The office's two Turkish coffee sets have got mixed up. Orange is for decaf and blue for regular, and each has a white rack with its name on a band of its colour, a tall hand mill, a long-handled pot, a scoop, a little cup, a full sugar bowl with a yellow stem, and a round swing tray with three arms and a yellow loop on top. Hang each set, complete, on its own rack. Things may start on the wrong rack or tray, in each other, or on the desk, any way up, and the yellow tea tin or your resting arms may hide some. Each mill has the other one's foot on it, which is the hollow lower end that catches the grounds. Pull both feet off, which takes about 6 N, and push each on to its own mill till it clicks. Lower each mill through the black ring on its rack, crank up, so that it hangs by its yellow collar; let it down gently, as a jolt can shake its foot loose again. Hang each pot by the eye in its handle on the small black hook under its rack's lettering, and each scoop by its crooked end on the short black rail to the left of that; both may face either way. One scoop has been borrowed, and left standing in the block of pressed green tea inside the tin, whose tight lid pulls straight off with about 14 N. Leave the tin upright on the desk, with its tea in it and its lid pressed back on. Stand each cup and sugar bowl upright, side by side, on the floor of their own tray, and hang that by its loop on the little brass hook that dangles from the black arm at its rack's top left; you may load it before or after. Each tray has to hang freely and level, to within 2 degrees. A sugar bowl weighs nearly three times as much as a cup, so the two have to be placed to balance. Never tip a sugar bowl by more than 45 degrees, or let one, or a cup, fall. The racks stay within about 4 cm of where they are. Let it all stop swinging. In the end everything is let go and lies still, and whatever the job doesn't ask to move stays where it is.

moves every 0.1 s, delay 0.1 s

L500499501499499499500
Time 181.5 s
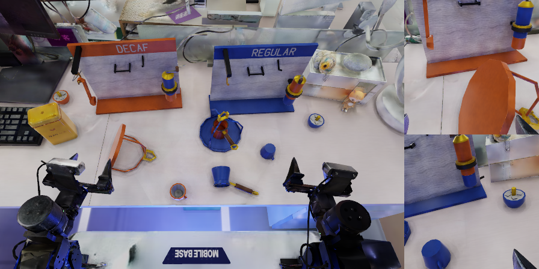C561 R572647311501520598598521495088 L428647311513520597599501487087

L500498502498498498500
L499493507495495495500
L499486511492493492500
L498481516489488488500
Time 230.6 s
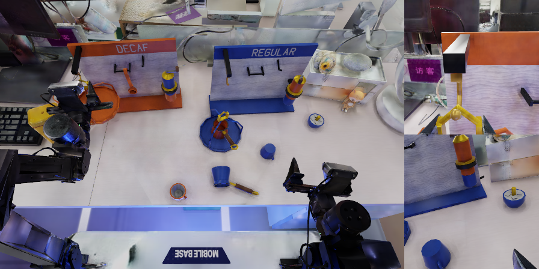C561 R572647311501520598598521494088 L415632362487494599599500513033

hold
hold
L500502500500500500520
L500502500500500500520
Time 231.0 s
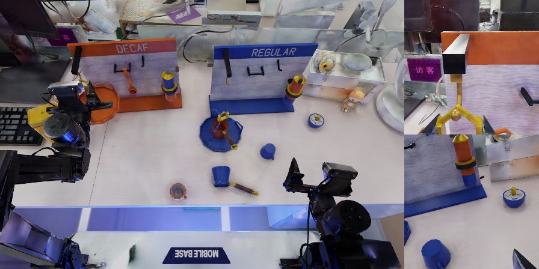C561 R572647311501520598598521494088 L415632362487494599599500513036

L500501500500500500515
hold
hold
hold
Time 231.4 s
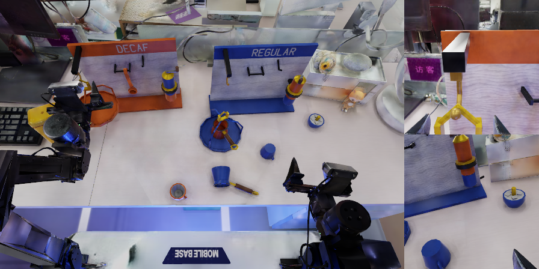C561 R572647311501520598598521494088 L415632362487494599599500513051

hold
L500500496
L501499493
L502496484
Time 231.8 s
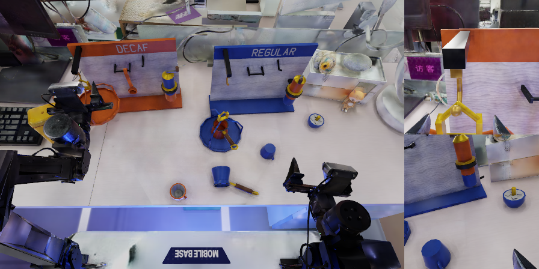C561 R572647311501520598598521494088 L415633362487495599599500513051

L504492476
L510492473498499498500
L515494473495499495500
L523498477490498491500
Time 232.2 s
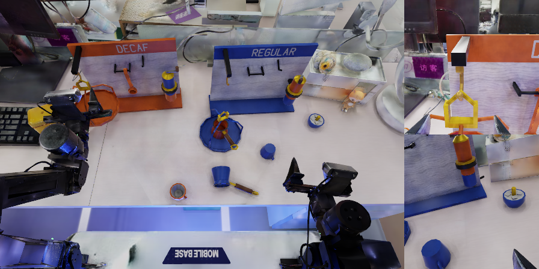C561 R572647311501520598598521494088 L417629353486495599599499514051

L529504480486497488500
L534510481483496486500
L534511481482494485500
L535513481481494485500
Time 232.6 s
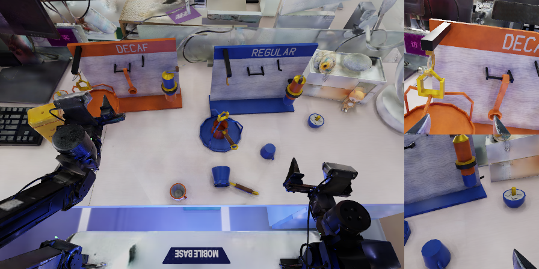C561 R572647311501520598598521494088 L432629344484515597597484519051

L535514480481494485500
L536516478480494485500
L536515477481493484500
L538517476480493484495
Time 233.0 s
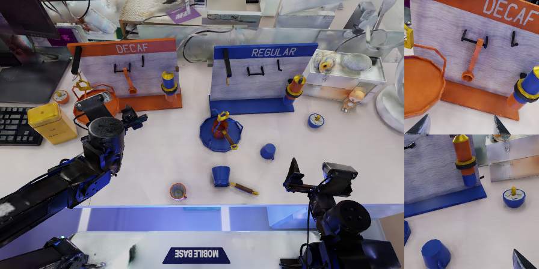C561 R572647311501520598598521494088 L446632338484537592592472527051

L540518475479493483495
L544520472478492482495
L547520470477492480500
L550522468475492479500
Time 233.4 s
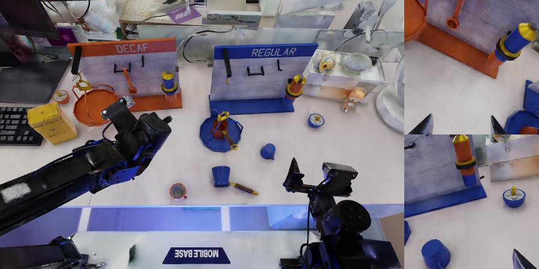C561 R572647311501520598598521494088 L467638328491565576581460544046

L551521468475492479500
L552522468475492479495
L552521468475493479495
L553521468475493479495
